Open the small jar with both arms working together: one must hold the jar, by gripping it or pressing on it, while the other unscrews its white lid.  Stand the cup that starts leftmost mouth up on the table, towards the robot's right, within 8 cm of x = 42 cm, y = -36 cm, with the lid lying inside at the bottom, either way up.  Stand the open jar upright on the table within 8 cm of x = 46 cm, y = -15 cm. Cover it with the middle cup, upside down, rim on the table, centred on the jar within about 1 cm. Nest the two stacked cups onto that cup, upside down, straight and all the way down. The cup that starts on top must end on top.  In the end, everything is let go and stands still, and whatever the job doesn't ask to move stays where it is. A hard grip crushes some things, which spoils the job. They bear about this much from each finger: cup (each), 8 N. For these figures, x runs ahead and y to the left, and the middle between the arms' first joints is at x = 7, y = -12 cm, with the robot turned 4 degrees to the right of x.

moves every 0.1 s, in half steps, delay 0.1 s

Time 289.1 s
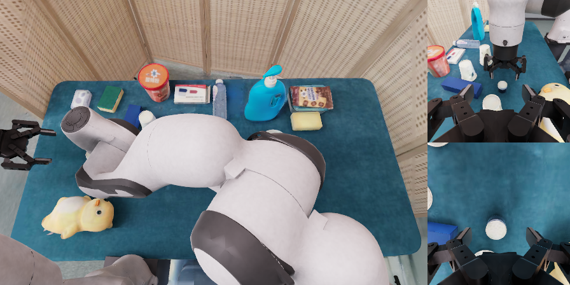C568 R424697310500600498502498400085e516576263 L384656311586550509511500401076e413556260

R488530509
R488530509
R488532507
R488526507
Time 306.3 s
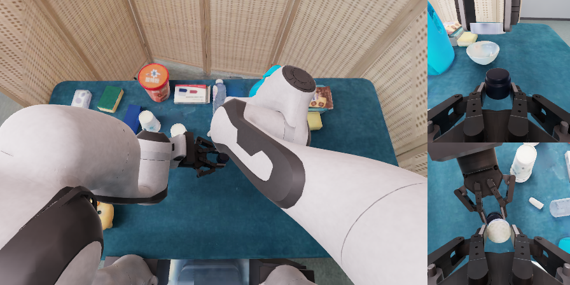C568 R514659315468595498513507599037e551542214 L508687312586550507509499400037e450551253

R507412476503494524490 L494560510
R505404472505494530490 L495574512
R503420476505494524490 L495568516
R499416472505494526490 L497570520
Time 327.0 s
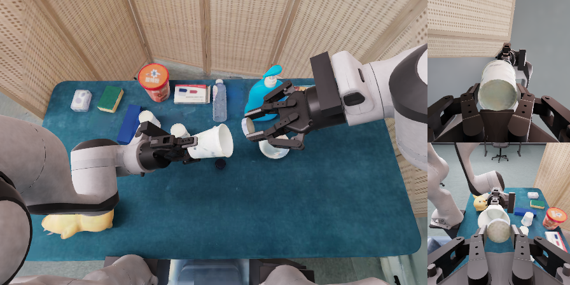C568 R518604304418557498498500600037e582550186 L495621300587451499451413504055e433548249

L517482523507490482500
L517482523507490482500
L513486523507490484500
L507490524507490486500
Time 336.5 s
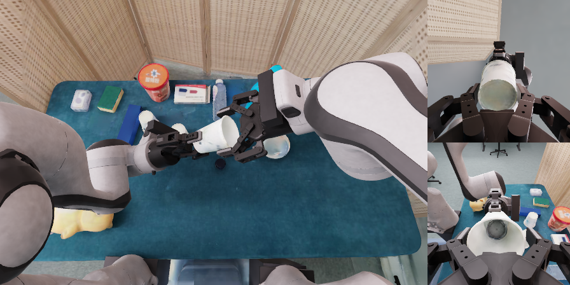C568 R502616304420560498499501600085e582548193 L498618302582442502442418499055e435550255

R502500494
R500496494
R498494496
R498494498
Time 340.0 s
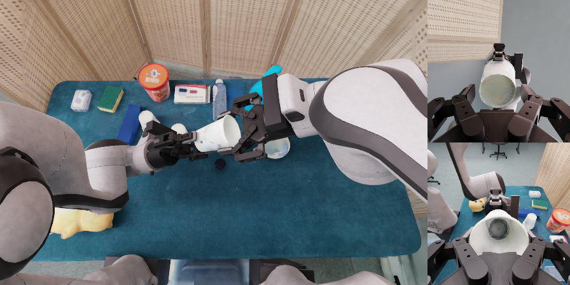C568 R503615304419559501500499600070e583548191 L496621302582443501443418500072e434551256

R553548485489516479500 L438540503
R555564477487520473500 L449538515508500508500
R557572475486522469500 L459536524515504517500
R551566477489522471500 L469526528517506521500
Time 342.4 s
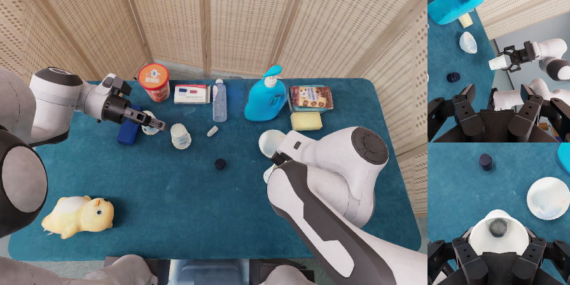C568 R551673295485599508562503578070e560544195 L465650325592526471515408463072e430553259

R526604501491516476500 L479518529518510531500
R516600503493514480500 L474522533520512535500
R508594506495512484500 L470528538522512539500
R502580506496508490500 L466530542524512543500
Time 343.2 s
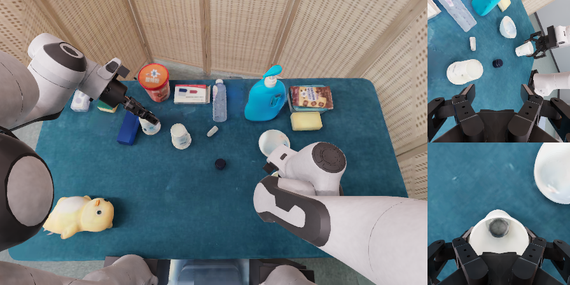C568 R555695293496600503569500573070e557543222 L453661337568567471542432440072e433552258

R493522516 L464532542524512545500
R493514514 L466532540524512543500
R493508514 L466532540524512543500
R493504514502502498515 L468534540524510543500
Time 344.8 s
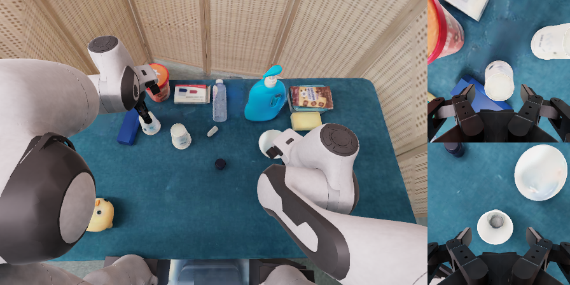C568 R554675296497600502582501557085e555543200 L437686355500600499550499414072e443554260

R504420490498532496500 L500504492
R503424488498532496500 L502506492
R503426488496532496500 L504506492
R503444488498522498500 L504504492
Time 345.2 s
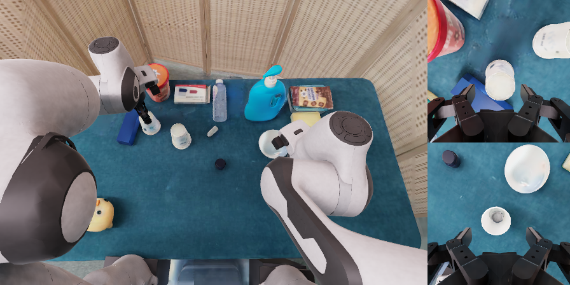C568 R555666296499600502589500545085e553545192 L436687355500600500551500414072e443554260

R503450488498518498500 L502502494
R503458486496516498500
R501460486496516498500
R499462488496514498500 L500496500
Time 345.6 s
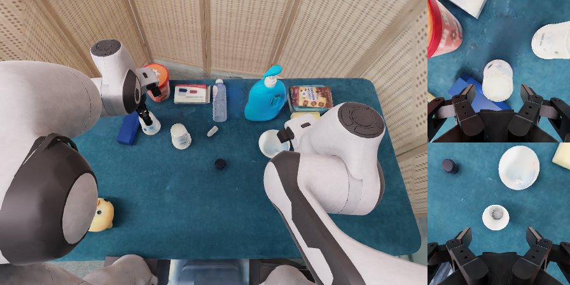C568 R555660296499600501593500538085e552546187 L437687354500600500552500414072e443554260

R499464488498514498500 L500496500
R499468488498512498500 L500496500
R499468488498512498500 L500496500
R499470488498510498500 L500496500
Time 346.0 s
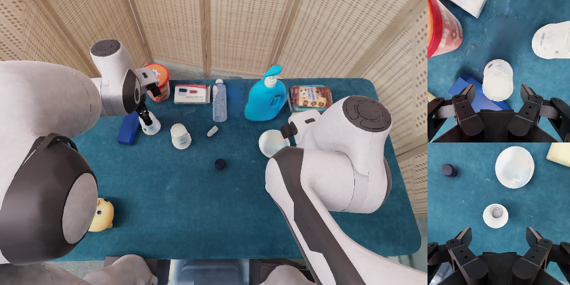C568 R556657296500600501595500532085e551547185 L437687354500600500552500414072e443554260

R497472488498508498500
R497478488498506498500
R497484488
R497488486
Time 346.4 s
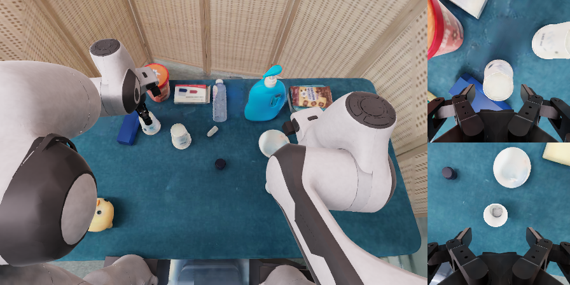C568 R556654296500600501596500529085e550547184 L437687354500600500552500414072e443554260

R497490486
R497490486
R497490488
R500490490
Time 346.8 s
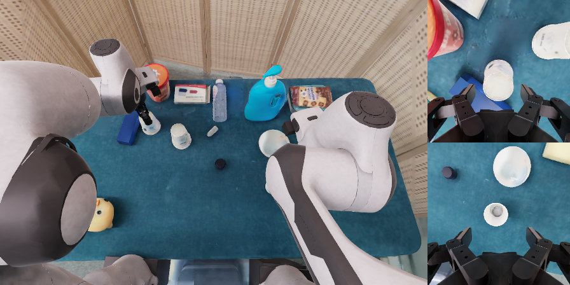C568 R555654295500600500596500528085e550547184 L437687354500600500552500414072e443554260

R500492494
R500496496
hold
hold
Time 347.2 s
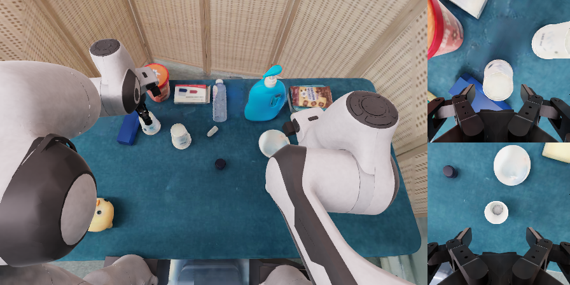C568 R555653294501600500596499528085e550548182 L437687354500600500552500414072e443554260

R500504500
R500504500
R500504500
R500504500
R500504500
R500504500
R500504500
R500504500
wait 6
L502506502
L502512504
L502518506
L502522508
L502528510
L501534512
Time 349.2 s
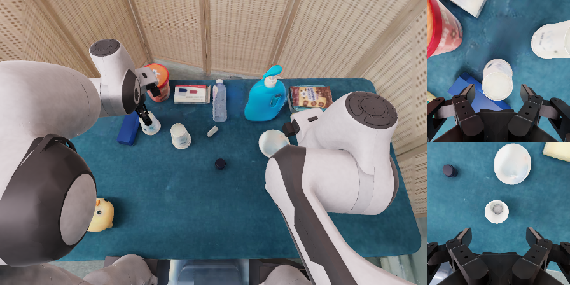C568 R555653294501600500596499528085e550548182 L437687354500600499552499414072e443554260

L501536514
L503536516502500500484
L503536518504500500484
L505536522504500498488
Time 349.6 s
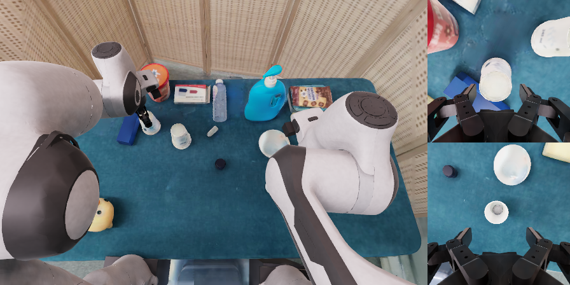C568 R555653294501600500596499528085e550548182 L436690353499600498551499414058e443555262

L505536522
L503534522
L503532522
L505530524506498498500
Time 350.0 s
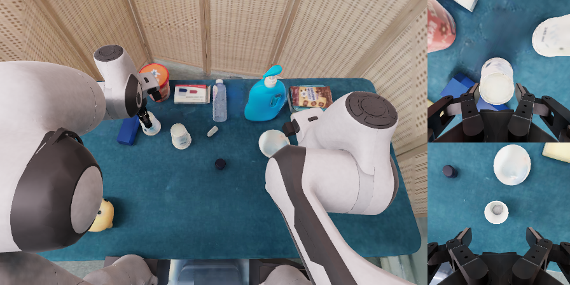C568 R555653294501600500596499528085e550548182 L436692352499600497551498414056e444556263

L507530524506498498500
L507530524506498498500
L507530522
L505530522
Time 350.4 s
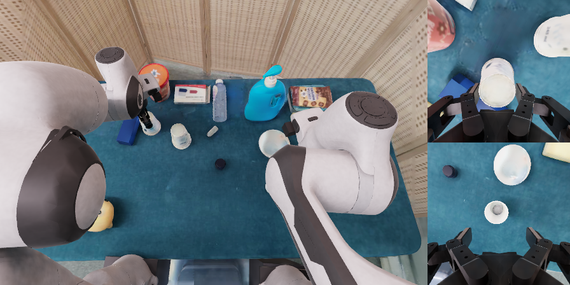C568 R555653294501600500596499528085e550548182 L436694353499600498551499414056e444556264

L505528522
L505528522
L505528522
L505530522
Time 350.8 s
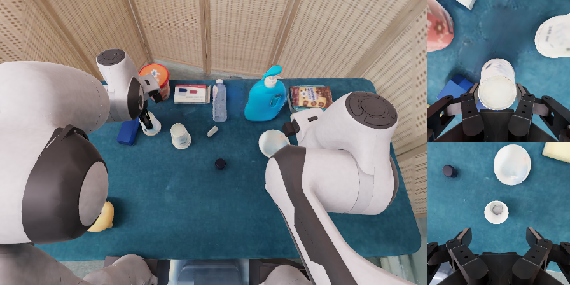C568 R555653294501600500596499528085e550548182 L436695352499600498551499414056e444557265

L505530522
L505530522
L505530522
L505530522
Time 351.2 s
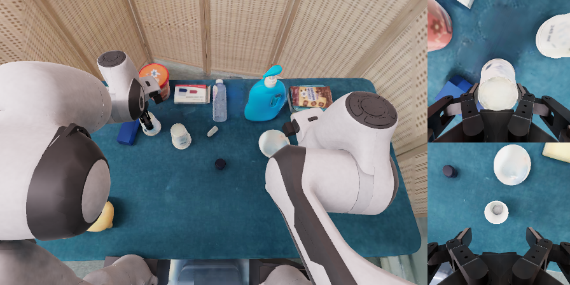C568 R555653294501600500596499528085e550548182 L436696352499600498551499414056e444557265

L505532522
L505534522
L505538522
L505540522
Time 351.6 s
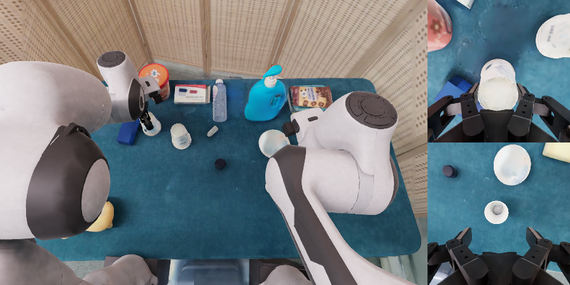C568 R555653294501600500596499528085e550548182 L436697352499600498551499414056e444557265

L500500500500500500500
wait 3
L500480500
L500460500
L502418500
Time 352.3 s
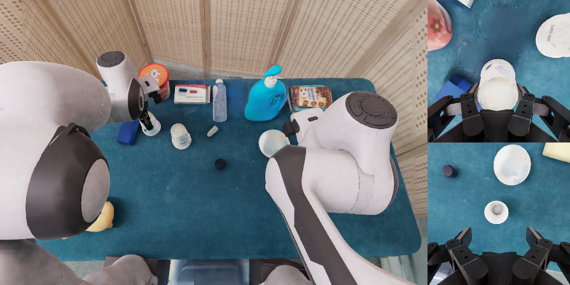C568 R555653294501600500596499528085e550548182 L436695352500600498551498414056e444556264

L502382502
L504400502
L504432502
L504472500
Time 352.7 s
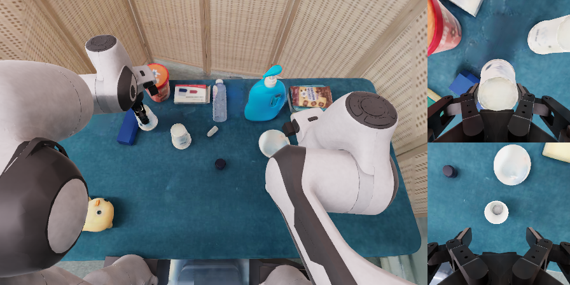C568 R555653294501600500596499528085e550548182 L436680353500600498550498413056e441552257

hold
L504510498
L504510500
L500506506
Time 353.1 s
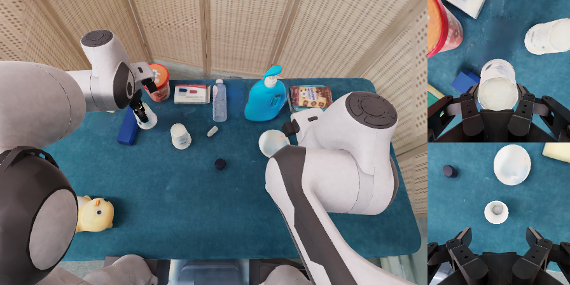C568 R555653294501600500596499528085e550548182 L437680351500600497551498414056e441551255

L498504508
L496502508
L496500510
L498500510
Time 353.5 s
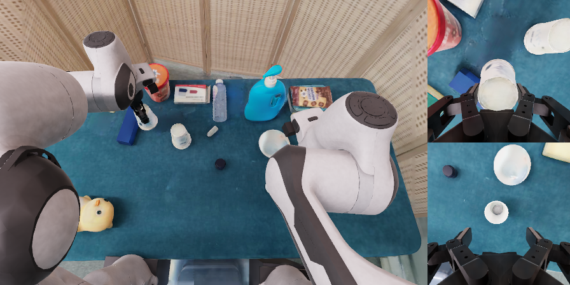C568 R555653294501600500596499528085e550548182 L436680351500600497551498414056e441551255

L498500510
L500500508
L500500506
hold
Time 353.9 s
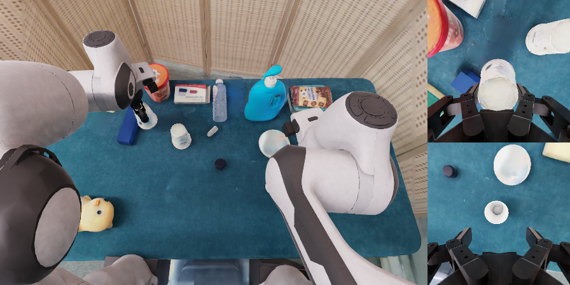C568 R555653294501600500596499528085e550548182 L436680352499600498551499414056e441551256

hold
hold
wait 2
L506456496500498500500
L514410491500494500500
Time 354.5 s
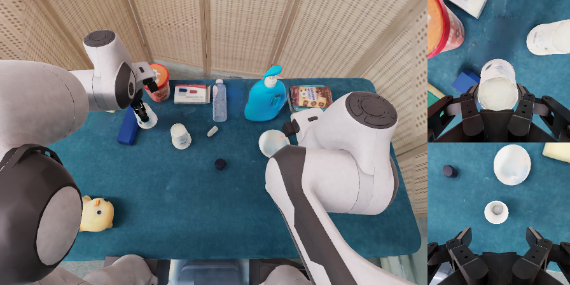C568 R555653294501600500596499528085e550548182 L436679353499600498552499414056e441550254

L537402474500492498500
L560408455500490496500
L573428438498490496500
L582458426498490496500
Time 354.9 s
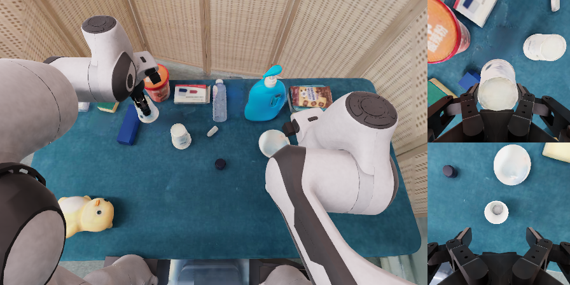C568 R555653294501600500596499528085e550548182 L442668353498600500555501417056e440548249

L586478420496492496500
L586490418496492496500
L561492431496494498500
L559490433498494498500
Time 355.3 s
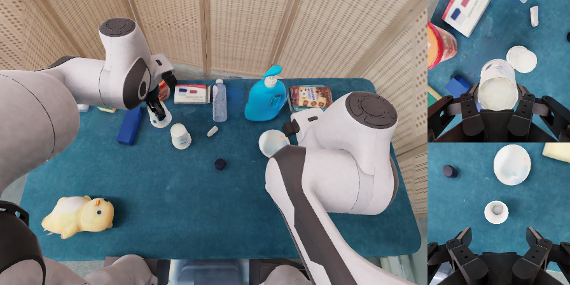C568 R555653294501600500596499528085e550548182 L456667344499600499558500419056e439546243

L561488435500492498500
L571488430500492498500
L557488441500494498500
L559490441500494498500
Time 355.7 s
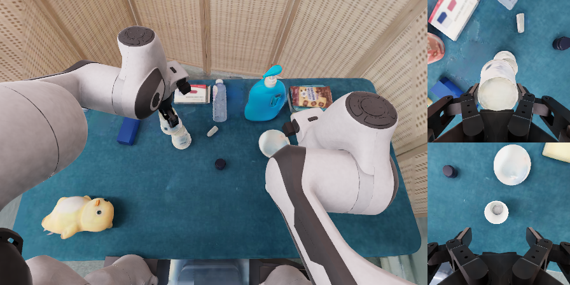C568 R555653294501600500596499528085e550548182 L465667339499600499561500421056e439545240

L561490439502494498500
L571492434502492498500
L555492443502494498500
L557490443502494498500
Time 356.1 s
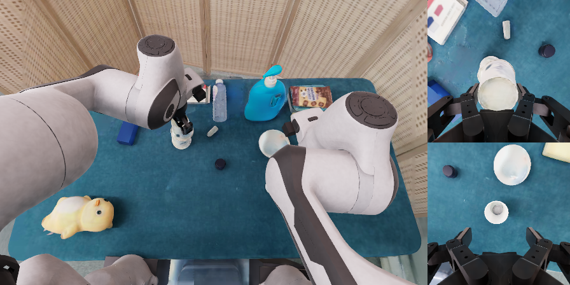C568 R555653294501600500596499528085e550548182 L476667333499600498563500423056e440544237

L559490443502494498500
L567490439502492498500
L551492447502494498500
L555492445502494498500
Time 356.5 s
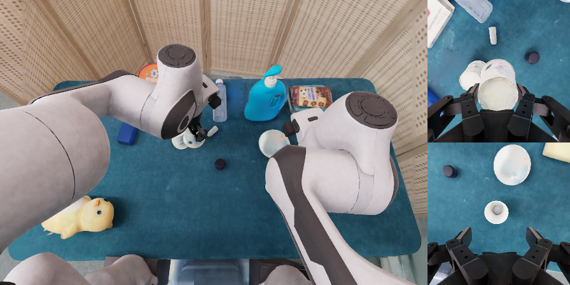C568 R555653294501600500596499528085e550548182 L486666327499600499566500425056e441544235

L557492443502494498500
L567492439502492498500
L551492447502494498500
L550502450502494498500
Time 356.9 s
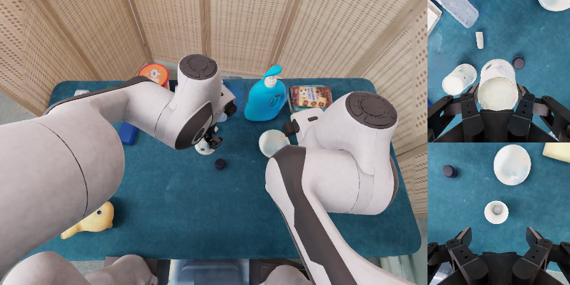C568 R555653294501600500596499528085e550548182 L496666321499600499568500426056e442544234

L542512454502492498500
L540518456502492498500
L538520458500494498500
L530518466
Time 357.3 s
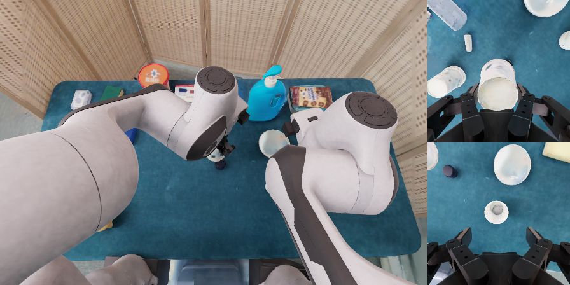C568 R555653294501600500596499528085e550548182 L503668315499600500570500428056e443544233

L519522477500496498500
L509526484
L503528488
L499526488498496498500
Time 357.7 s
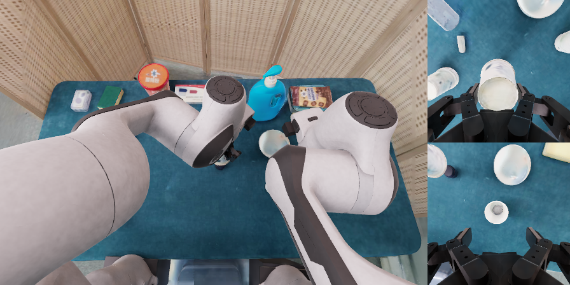C568 R555653294501600500596499528085e550548182 L505671314499600500571501429056e445544234

L501524488
L501524488
L501522488
L501516488
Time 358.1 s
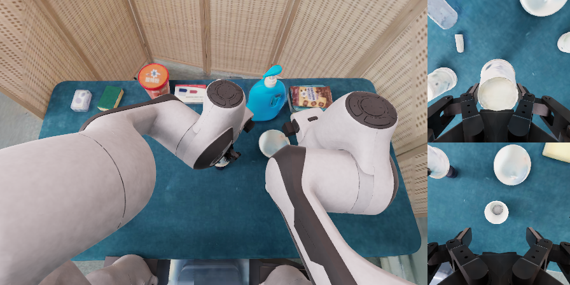C568 R555653294501600500596499528085e550548182 L505674314499600500571501429056e446545236

L501510488
L501506488
L501504488
L501502488
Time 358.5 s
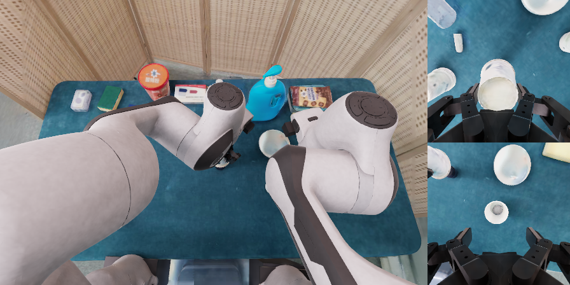C568 R555653294501600500596499528085e550548182 L505675314499600500571501430056e447545236

L502500490
L500498494
L498496498
L496496500
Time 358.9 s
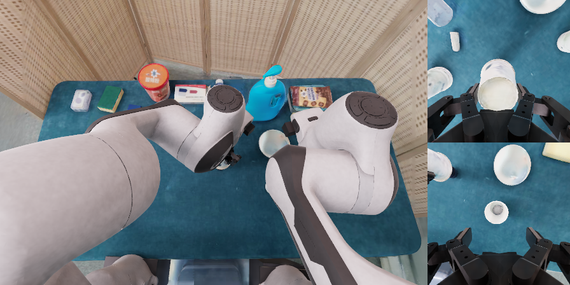C568 R555653294501600500596499528085e550548182 L506676312500600499572500430056e447545236

L496496500
L498496500
L500496498
L500496498
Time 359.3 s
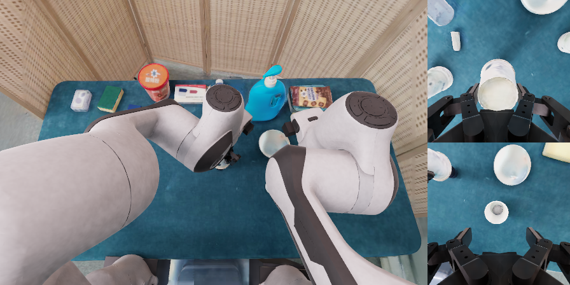C568 R555653294501600500596499528085e550548182 L505676313500600499572499431056e447545236

hold
hold
hold
hold
